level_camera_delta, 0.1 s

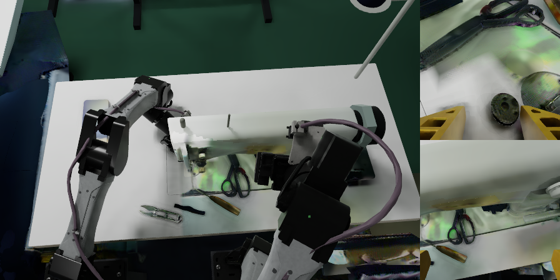R 164 599 214, 6 80 60, 99 0 -11, 93. L -45 872 367, 74 47 -48, -52 -6 -85, 42. Camera 885, 0 91 41, 100 0 0

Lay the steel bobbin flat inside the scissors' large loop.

R500500500500500500501 L503499497499501500499
